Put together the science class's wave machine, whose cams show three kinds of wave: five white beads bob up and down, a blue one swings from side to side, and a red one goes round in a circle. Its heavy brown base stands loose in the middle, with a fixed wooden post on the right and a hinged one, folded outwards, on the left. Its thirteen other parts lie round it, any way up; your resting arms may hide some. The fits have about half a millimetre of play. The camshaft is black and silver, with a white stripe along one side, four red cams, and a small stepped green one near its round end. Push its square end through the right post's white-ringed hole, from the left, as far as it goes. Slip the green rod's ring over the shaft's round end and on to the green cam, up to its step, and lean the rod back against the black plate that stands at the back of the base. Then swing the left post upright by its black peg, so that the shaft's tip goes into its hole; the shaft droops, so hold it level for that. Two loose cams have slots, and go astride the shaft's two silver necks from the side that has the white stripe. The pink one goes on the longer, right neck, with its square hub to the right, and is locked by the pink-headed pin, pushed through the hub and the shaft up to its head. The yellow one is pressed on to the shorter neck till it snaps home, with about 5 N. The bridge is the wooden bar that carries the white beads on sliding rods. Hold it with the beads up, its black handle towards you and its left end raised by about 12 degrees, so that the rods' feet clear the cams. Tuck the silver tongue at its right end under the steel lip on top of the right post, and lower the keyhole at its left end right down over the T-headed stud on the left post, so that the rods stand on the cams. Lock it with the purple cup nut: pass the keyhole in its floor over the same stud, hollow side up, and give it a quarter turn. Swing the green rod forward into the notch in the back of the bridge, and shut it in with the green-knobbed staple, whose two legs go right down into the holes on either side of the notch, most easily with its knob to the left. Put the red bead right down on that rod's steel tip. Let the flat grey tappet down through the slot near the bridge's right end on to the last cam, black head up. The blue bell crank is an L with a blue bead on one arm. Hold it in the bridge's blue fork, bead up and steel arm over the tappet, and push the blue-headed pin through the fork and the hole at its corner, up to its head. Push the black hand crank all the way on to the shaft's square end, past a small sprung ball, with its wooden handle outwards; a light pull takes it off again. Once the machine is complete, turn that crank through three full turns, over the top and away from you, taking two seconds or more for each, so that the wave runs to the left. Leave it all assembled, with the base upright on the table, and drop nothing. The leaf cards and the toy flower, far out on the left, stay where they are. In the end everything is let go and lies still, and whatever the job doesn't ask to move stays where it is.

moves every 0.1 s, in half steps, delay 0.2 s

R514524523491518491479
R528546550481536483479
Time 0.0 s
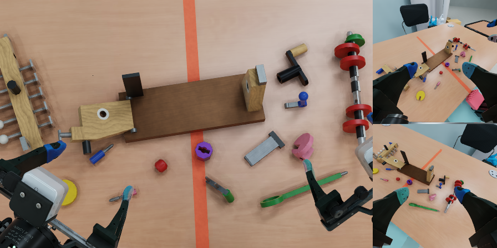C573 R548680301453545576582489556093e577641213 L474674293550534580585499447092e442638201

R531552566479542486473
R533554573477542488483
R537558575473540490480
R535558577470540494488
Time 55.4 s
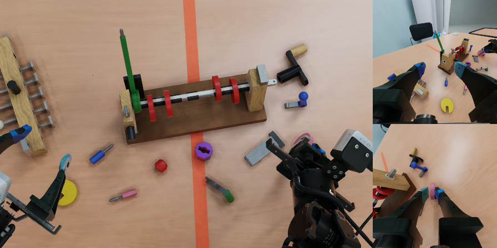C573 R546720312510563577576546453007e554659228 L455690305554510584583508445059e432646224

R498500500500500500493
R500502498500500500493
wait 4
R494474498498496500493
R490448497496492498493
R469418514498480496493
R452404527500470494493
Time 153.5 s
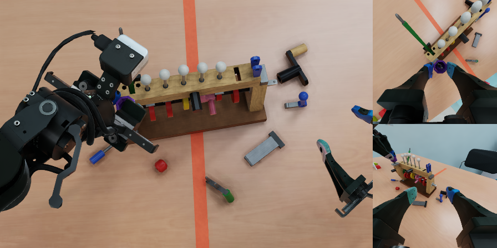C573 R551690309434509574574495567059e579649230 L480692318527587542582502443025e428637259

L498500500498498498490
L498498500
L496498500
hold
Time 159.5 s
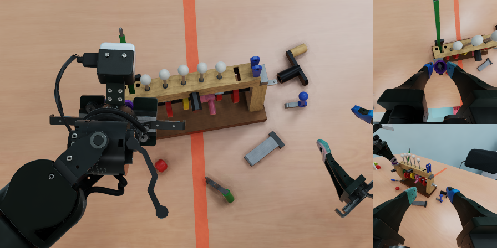C573 R551690309434509574574495567059e579649230 L478695317495586551600503504025e444654252

L500498502500474496490
L502498502500490496490e525510490
hold
hold
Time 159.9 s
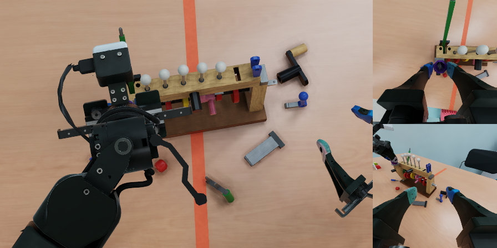C573 R551690309434509574574495567059e579649230 L478695317488586549598502521025e455660247

L500498502502500498522
L500498502502500498522
L500498502500500500518
hold
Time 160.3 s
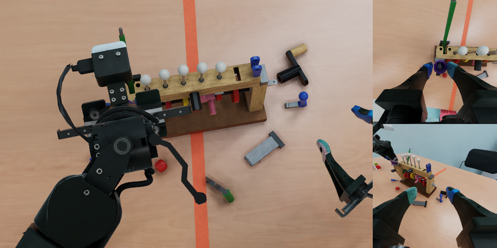C573 R551690309434509574574495567059e579649230 L478695318487586550598502522043e456661247

hold
hold
hold
hold
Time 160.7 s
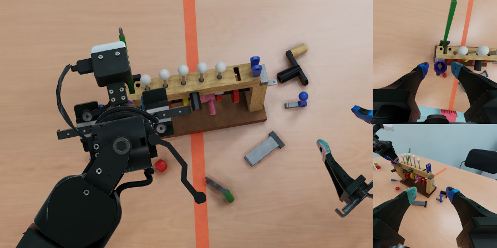C573 R551690309434509574574495567059e579649230 L478695317488586550598502522046e455660247

hold
L498500498500516500500
L498500498498532500500
L492500499500536502500
L492500499502534502500e487498483
L494502498500534502500e487498485
L494506496498534500500
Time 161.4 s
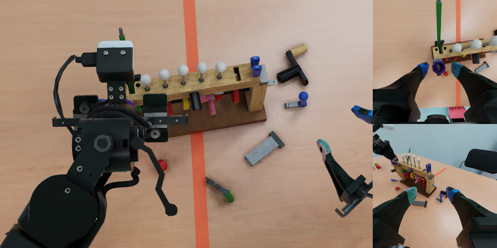C573 R551690309434509574574495567059e579649230 L479694318500586551600502496046e451659246

L494504498500536502500
L492502499500534502500
L496500500500534500500
L494500504500534502500
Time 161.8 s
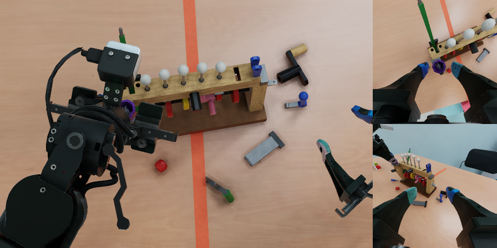C573 R551690309434509574574495567059e579649230 L480695317514586549595501470046e447658245

L492502501500534502500
L494500502500534502500
L494502500500520502500
L496502502
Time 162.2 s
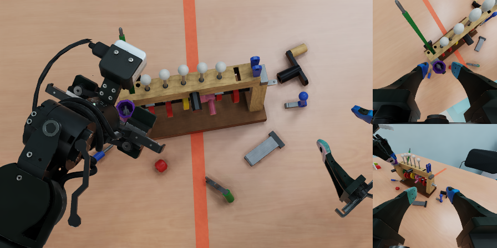C573 R551690309434509574574495567059e579649230 L480695318526586544584501446046e443656247

L498504498
L498502498
hold
hold
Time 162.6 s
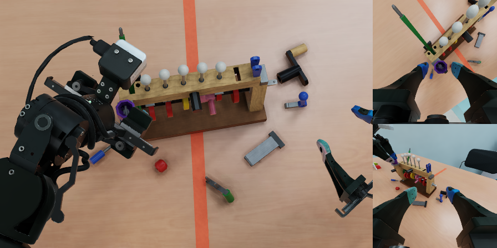C573 R551690309434509574574495567059e579649230 L479695318527586543583502444046e442655247

hold
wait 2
L500502500498500500460
L500502500498500500460
L500500500500500500468
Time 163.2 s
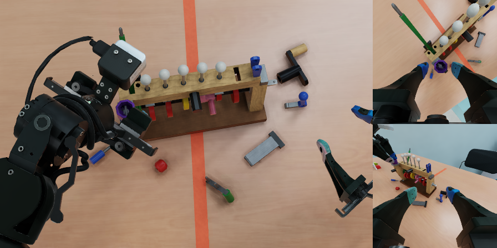C573 R551690309434509574574495567059e579649230 L479695318527586543583502444032e442655247

L498500500500500500475
L498500500500500500475
L498500500500500500475
hold
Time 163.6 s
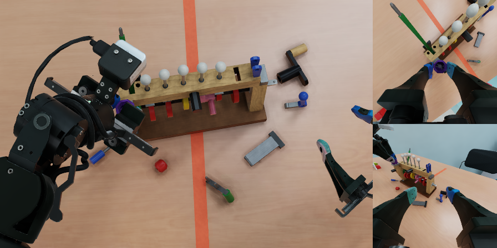C573 R551690309434509574574495567059e579649230 L479695318527586543583501444025e442655247

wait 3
L504500500500484500490
L506500498500470500490
L504502498500464500490
L506500498500464498490
L506500498500462498490
L506500498500462498490
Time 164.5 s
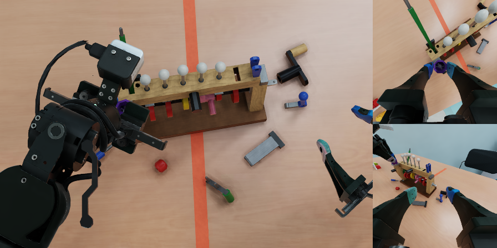C573 R551690309434509574574495567059e579649230 L479695318516586548593502464025e446657246

L504502498500464498490
L504502498500464500490
L504500500500464500490
L504498502500464498490
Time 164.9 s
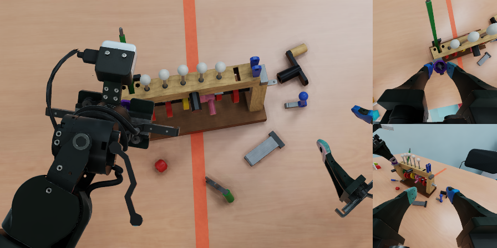C573 R551690309434509574574495567059e579649230 L478695318503586550600502491025e451659245

L504498502502464498490
L506500500502464498490e561514492
L506500500500478498490e549510491
L506500500500492496490
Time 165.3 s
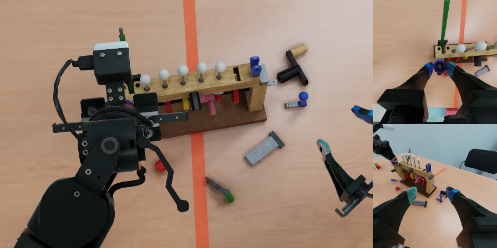C573 R551690309434509574574495567059e579649230 L478695317489586550599503516025e457661245

L506500500
L504498500
L504498502
L504498502
L504500500
L504500500
L504500500
L504498502
L504498502
L504500500500500500520
L502500500500500500520
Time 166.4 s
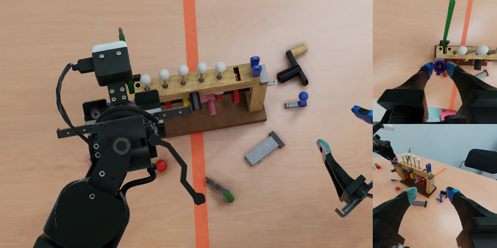C573 R551690309434509574574495567059e579649230 L478695317488586549598502520025e462662244

L502500500500500500517
hold
hold
hold
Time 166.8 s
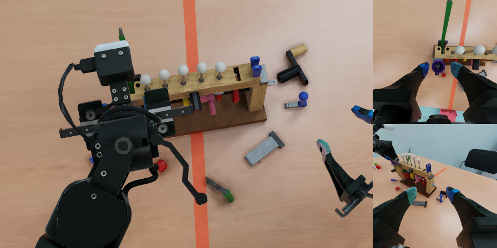C573 R551690309434509574574495567059e579649230 L479695317489586550598501520044e462662244

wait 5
L501492486
L500484472
L502474468504508502500
L502470472506516502500e511504465
L502456506512530505488e505502488
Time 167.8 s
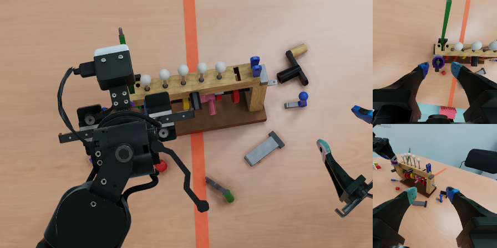C573 R550690309434509574574495567059e579649230 L479692314489586550598502519044e461662243

L501446536514536505488
L495460576504514502487
L489482599490488497493
L494500608480474493493
